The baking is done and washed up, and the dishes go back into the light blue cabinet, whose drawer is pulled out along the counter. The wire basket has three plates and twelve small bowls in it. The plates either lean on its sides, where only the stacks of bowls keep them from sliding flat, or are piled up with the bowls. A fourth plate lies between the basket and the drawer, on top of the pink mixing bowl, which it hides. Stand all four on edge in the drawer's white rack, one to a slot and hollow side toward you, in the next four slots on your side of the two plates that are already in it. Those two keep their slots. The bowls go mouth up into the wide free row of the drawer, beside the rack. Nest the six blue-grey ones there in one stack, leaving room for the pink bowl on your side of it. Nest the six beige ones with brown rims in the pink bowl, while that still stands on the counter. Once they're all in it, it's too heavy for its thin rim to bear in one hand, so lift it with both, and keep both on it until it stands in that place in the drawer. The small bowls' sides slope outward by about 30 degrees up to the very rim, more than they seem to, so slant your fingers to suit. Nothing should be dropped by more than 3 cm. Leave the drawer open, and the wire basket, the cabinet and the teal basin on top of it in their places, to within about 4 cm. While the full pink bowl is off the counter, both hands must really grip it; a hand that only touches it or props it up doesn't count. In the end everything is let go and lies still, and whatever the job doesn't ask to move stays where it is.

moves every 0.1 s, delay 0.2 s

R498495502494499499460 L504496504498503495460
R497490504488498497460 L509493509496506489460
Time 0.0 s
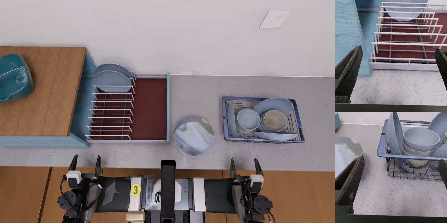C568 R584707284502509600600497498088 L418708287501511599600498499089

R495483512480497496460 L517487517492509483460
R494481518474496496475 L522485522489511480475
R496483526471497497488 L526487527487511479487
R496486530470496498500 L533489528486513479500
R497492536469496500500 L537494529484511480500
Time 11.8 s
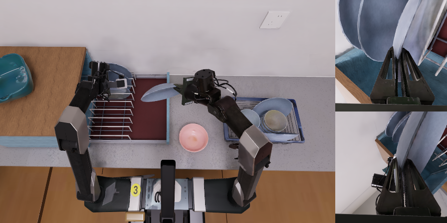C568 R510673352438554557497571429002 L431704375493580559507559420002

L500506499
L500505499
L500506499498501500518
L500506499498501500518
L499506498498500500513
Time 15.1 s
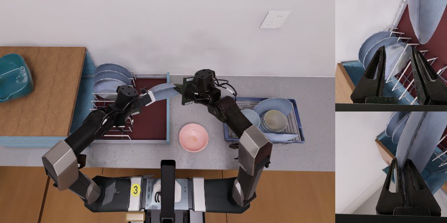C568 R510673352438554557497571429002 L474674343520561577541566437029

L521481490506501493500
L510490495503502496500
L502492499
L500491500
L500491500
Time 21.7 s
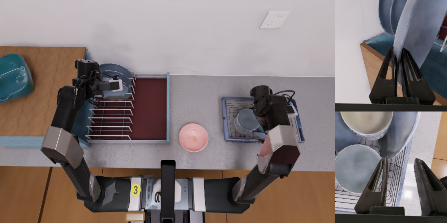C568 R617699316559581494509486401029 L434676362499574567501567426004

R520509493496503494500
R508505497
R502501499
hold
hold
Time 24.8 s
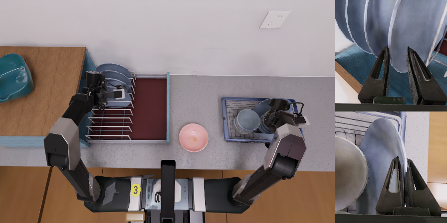C568 R642715310571569486501479402003 L431703364498578562500562422019

L500504499
L500502500
hold
R500498500
R499497500
R500494503495499500498
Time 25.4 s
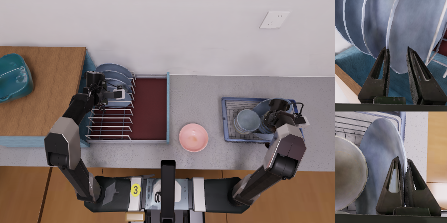C568 R642715310571569485501478402003 L431703364498579562499562421019

R501491507490499499498
R502490510488499498498
R503492513488499499498
R503491514488499499498
R504491514490498498498
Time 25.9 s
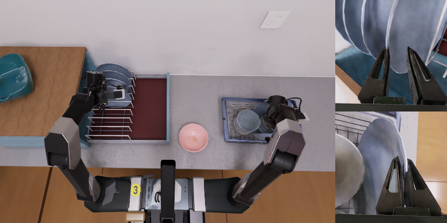C568 R641712310570567476502464407003 L431703364498579561499561421019

R503494512494498498498
R503495511496499498498
R503494510497499498498
R503493510497499498498
R503493511497499498498
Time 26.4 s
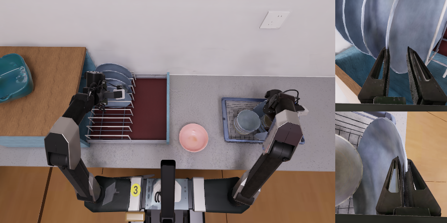C568 R642708312571562466503449414003 L431703364498579561499561421019

R503494510497499497498
R503497509
R502499508
R502499506503499499498
R502499506503499499498
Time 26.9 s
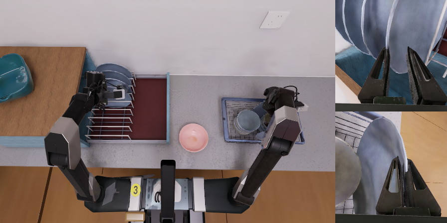C568 R642706314572559462503443418003 L431703364498579561499561421019

R502499506503500498498
R502498506503500498498
R502499505
R501500504
R501500502
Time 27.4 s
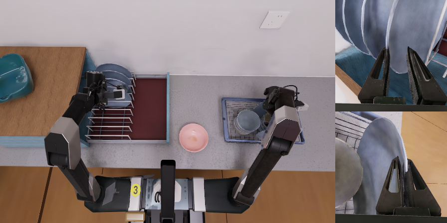C568 R642706314572559463503444417003 L431703364498579561499561421019

hold
hold
hold
hold
R501492502498498499498 L500491493
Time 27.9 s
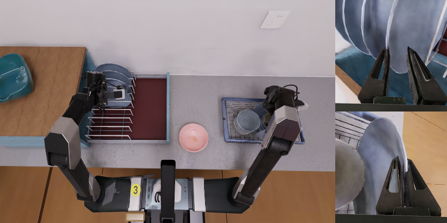C568 R643706315573558464503445417003 L431703364498579561499561421019

R502484504496497497498 L501483486
R503479504498497496498 L509466477501504496510
R503479503500497497498 L518450473504507492510
R503479498502497498498 L529447476505512487506
R503477494503498499498 L536454480505516483500
R501475490505499499498 L537461483504517482500
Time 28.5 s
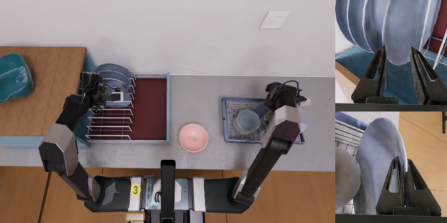C568 R644699317577554465505441419003 L435695356508581558498559419028

R501476487506500500498 L536463483504517481500
R500474484508500502498 L536461482504517481500
R500472481509501502498 L535461482504516482500
R500462480515500503498 L536462482505516482500
R500455480519498505498 L537463481504517482500
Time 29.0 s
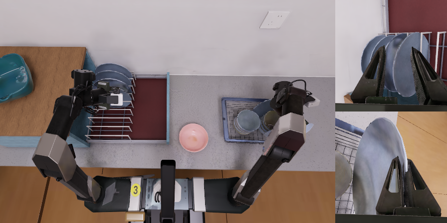C568 R644689313577557471508446416003 L453679348551570550495561421029

R494460504516488503498 L529468483503513485500
R487470528511479501498 L522474488504510489500
R476483546508473502498 L512485492503506495500
R471487549507473501498 L505490495502502498500
R464487546508472501498 L502493496
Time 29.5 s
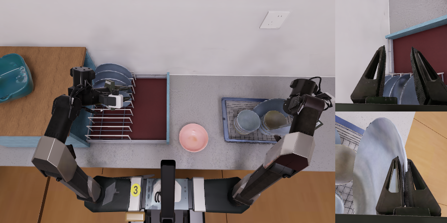C568 R641675315575566497530462413003 L467667341576553537493564423029

R458486544509471500498 L501493495
R452485540509472499498 L501494495
R447485538509472499498 L501493495
R441487536509471500498 L501494496
R438488533510471499498 L501496497
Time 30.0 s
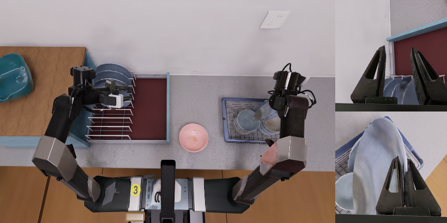C568 R625671335568565533565467431003 L467667341577552537493564424029

R434488528510471499498 L501498499
R431487524511471499498
R427487520512472498498
R425488517512472498498
R423490511512472498498
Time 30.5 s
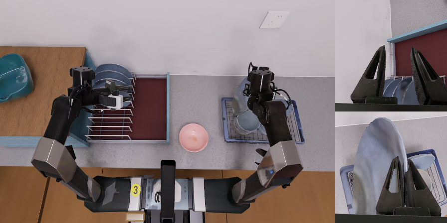C568 R594669352544556570590468470003 L468665340577552537493565424029

R423490507513472499498
R422491501514473499498
R423490498515474499498
R423492492515474499498
R423493489516474500498
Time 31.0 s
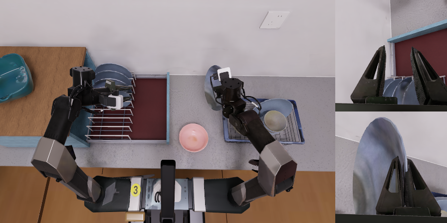C568 R558668358511541591592462506003 L468665340577552537493565424029

R424495483517474500498
R425497479517474500498
R429500474518475500498
R432500470519476501498
R438502465520477502498
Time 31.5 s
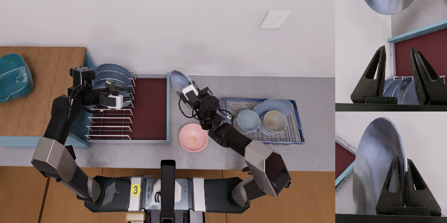C568 R523668352473517595580450532003 L468665340577552537493565424029

R442504462521477502498
R456504467517482503498
R468503474513487503498
R484497486508493503498
R493492493504496504498
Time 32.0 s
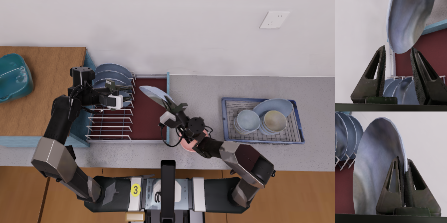C568 R497673338443492582566437540003 L468665340577552537493565424029

R499487497503498504498
R500485497503498505498
R500485497503498505498
R500485497504498505498
R500488498503499503498
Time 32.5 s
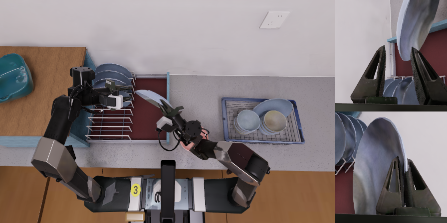C568 R494675336440490580565435541003 L468665340577552537493565424029

R500492498
R500495499
R500497499
R500498499
hold
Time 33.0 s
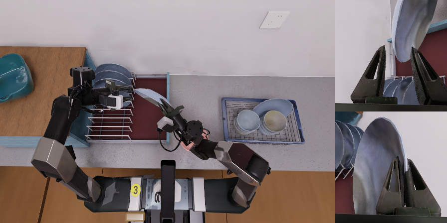C568 R494672336440487579566436540003 L468665340577552537493565424029

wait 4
L504503503
L508505507
L511508509
L511510510
L513513510
L515513509
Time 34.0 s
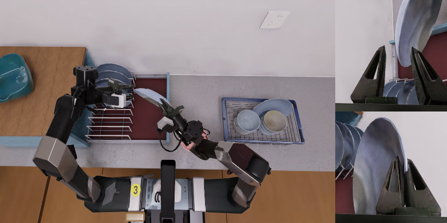C568 R494671335439486578566436540003 L471666342578551538493566425029

L515513508
L514512507
L509509505499500501488
L505507503499500501488
L502504501500500501475
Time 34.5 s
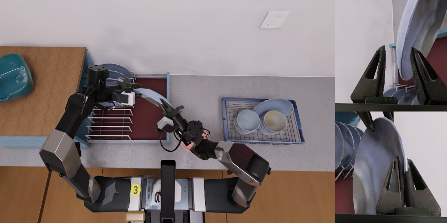C568 R494671335439486578566436540003 L477670346577551537493566425027

L500502501500500500481
L499500501500499500494
L498500501
L498500501
L498501502
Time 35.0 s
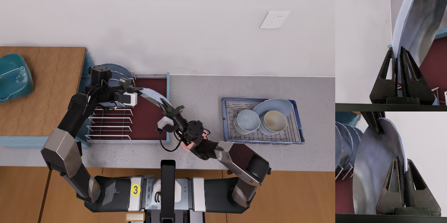C568 R495671336440486579567437539003 L478671345577552537492565425003

L499501502
L499501502
L499501502
L499501502
L499500501
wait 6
R500501500500500500528
R500501500500500500528
R501505502498501499519 L501498500
R500509503497502498500 L503491496503503498498
R500507503 L502491497503502499498
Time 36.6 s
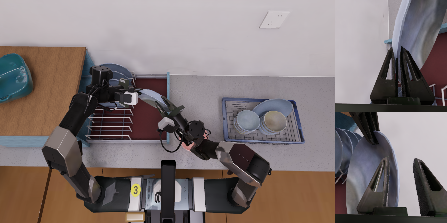C568 R494669335439483577567437539028 L477675347575555537493563422002

R500505502 L501494498
R500503501 L501497499
R506502491
R513502481
R524499467499501501500
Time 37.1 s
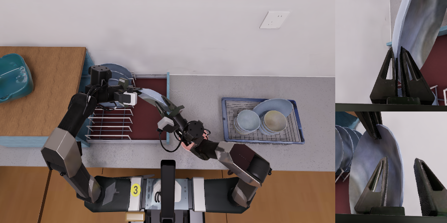C568 R495670335440485578567437539029 L477673346576553537493564424002

R534494459500503504500
R543498474496509509500 L489501500500496504498
R549504494491515514500 L477502501500491509498
R550509508489519515500 L460502502501483515498
R548511513489520513500 L449502504502479519498
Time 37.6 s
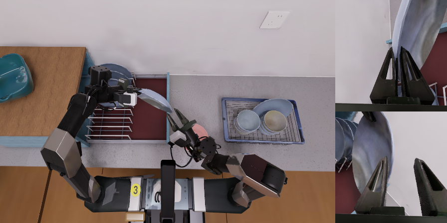C568 R509672323449486585575445536029 L475673346573556540492564424002

R548510515489520513500 L444502503502478521498
R549510515489520514500 L445503503502478521498
R550510515489520514500 L445504503502478521498
R550510514489520514500 L445504502502478521498
R550509514489521514500 L456505501500483516498
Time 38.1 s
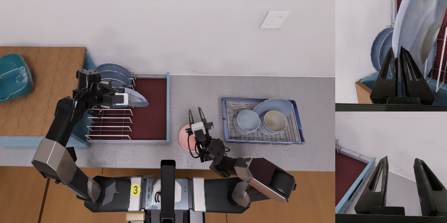C568 R532679329483497599595474516029 L450675349531572562497566425002

R550507515489521514500 L466505501499487512498
R551507515489521513500 L481504501499493507498
R552506515490521513500 L491503501500496503498
R552507515490522513500 L497503501
R552508515489522513500 L497503501
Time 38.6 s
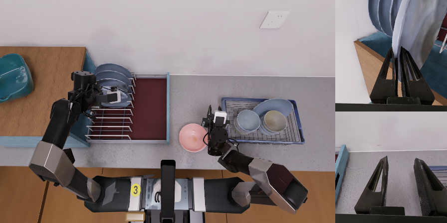C568 R555687336515519597599499484029 L435676350502574567499567426002

R551508515488521513500 L497502501
R551509515488521513500 L497502500
R552510515488522513500 L497501500
R551514515487522513500
R552514516487522513500
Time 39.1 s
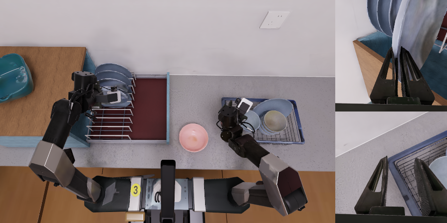C568 R579691342539544581585518450029 L434677350501574567499567426002

R552515516487522512500
R552516516487522513500
R551517516486521513500
R552518516486521513500
R552519516486522514500
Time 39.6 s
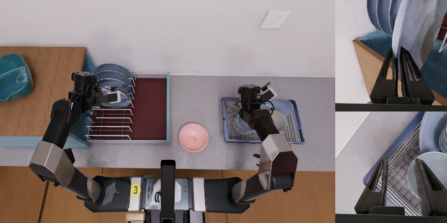C568 R599697347547567557560523423029 L434677350501574567500567426002

R543518513488518511500
R534516511490513508500
R519512506494507504500
R510507504498503501500
R502505500
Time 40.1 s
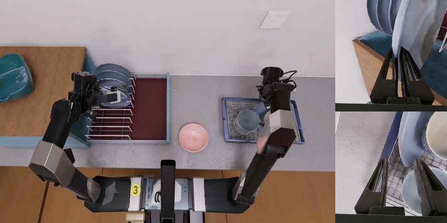C568 R620702353544586527528516405029 L434677350501574567500567426002

hold
hold
R504506501 L499508500499501501498
R507513503501501499500 L497516499498502502498
R509516503 L496529498496502503498
R509516502501501500500 L495536498495502503498
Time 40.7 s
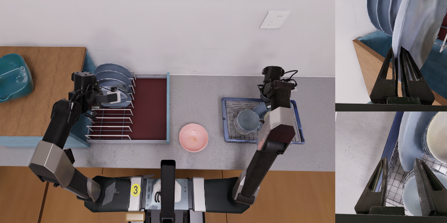C568 R622705354543586526527515405029 L434678350500574567499567426002

R510517504 L496539500495502502498
R511519504 L496539502495501501498
R511519504 L498535503497501500498
R510520504 L499532502497501500498
R507515502499500500489 L499529501
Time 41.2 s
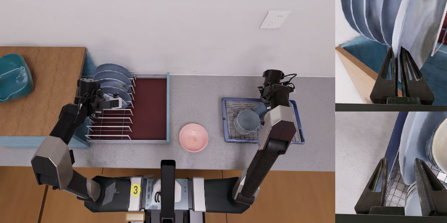C568 R626713356544585528526517405029 L431693351499578563495563423002

R504509501499500500489 L500527500
R502504500499500500475 L500517500
R502502501500500500481 L501509499
R501501501500500500494 L501503500
R501501503 L501502500
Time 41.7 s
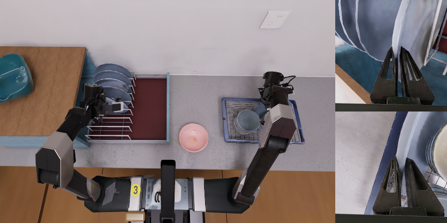C568 R628717356544586526526515405004 L431704351499579562494561421002

R501501503 L501503500
R501501503 L501503500
R500501503 L501502500500500500518
R500501503 L501502500500500500518
R501501503 L501503498499500500512
R501501502 L500507496497500501500
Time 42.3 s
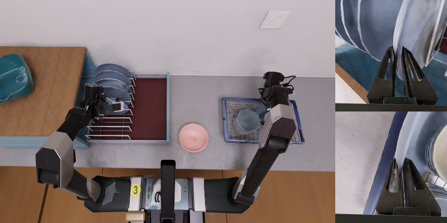C568 R628717356544586525526515405002 L431703352499577563495563423012

R500501502 L500506497
R500501502 L500504499
L500503499
L500502499
hold
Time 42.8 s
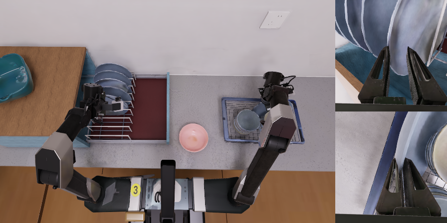C568 R628717356544586526526515405002 L431703352499577563495563423019

R500499501
R500497501
R501492499507500500498
R501488497513501500498
R500482495517501500498
R498481493516501500498
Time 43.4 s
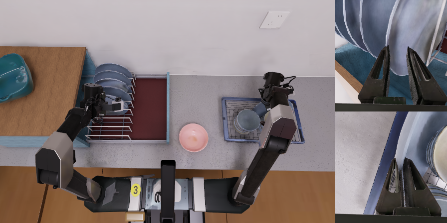C568 R629717356545584529526519405003 L431703352499578563494563423019

R497483493512500500497
R498484493509500500498
R499484493508500500498
R499483494508500500498
R499481494508500500498
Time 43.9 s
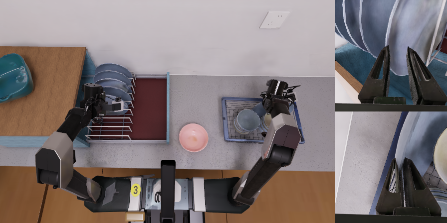C568 R629714355546578544525536410003 L431703352499578563494563422019

R500480493508501499499
R500480494507501498499
R501482495505501498499
R501484496503501498499
R502486496503500498498
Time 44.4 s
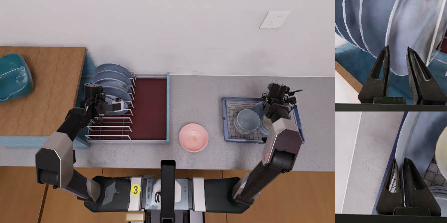C568 R628713354544575550525543413002 L431703352499578563494563422019

R502486496503500498498
R502486496502501498499
R501488498
R500493499
R499498499
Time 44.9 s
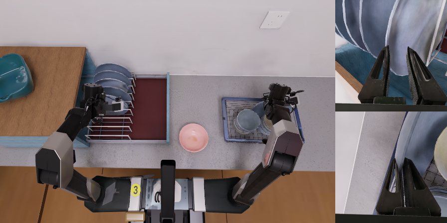C568 R628710353545573551525545414002 L431703352499578563494563422019

hold
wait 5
R499490493507499500498 L501491493
R498480486514499500498 L501482485
R498469484516500499499 L516466481502501495510
R500463486515501499499 L529454481505501491510
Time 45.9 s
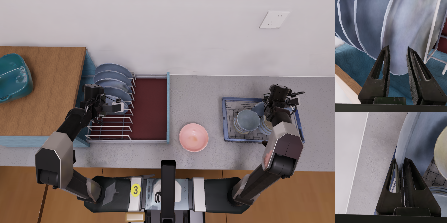C568 R627708351545570555525549417002 L431703349498579561494561421019

R500462493511500499499 L548456488507502486506
R500463496507500499499 L560462495507503483500
R501460500503500500499 L567467498506505483500
R501457503 L567469499506504483500
R492456505502499503499 L567470498506504482500
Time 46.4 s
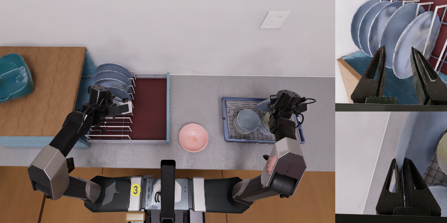C568 R627694346546561565525561425002 L450686342516574566507565425029

R481459505501498506499 L567469498506504482500
R458473506501496512499 L567468498507504482500
R440484507502494517498 L568468498507504482500
R430492506501491519499 L555475498505504485500
R429492505502491519498 L542480498504503489500
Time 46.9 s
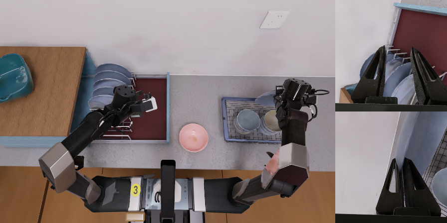C568 R617676346538565566518565426002 L482672340539560570525566429029

R429492505502491519499 L521489500502501494500
R428494504502491519499 L509493500501501497500
R427496503501491519499 L501496501
R426498503501491519499 L500496501
R426500503501490519499 L499497501
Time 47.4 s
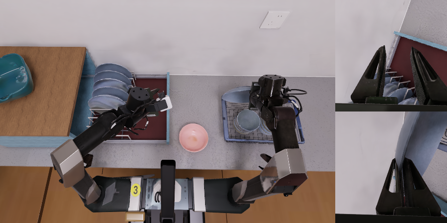C568 R585672348508570571501571430002 L496666339548552570531565431029

R426500503502490520499 L499497501
R426502502502491520499 L500498500
R426504501501491519499
R425505500501491519499
R425506500501491520499
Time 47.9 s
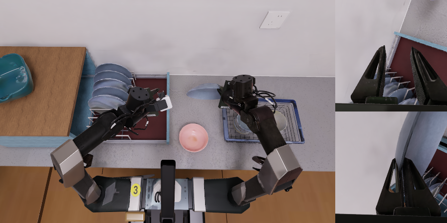C568 R555671349481565574486572433002 L496666339548552570531565431029

R438507499500492516499
R451507499500493511499
R473505500500496506499
R487501501501498503499
R496500501
